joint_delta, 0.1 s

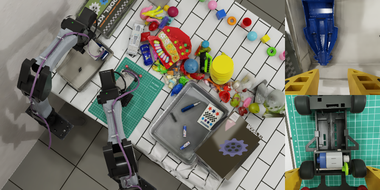R joints 49 112 77 -44 10 46, 284 53 51, 26 3 -97, 3 -100 -2, 77. L joints 9 110 83 -62 0 102, 357 284 78, 2 0 -100, -100 6 -2, 33. Camera 213 -105 1422, 8 5 -100, 60 -80 1

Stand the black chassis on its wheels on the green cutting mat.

R509511480565554496459 L501499497494499503499
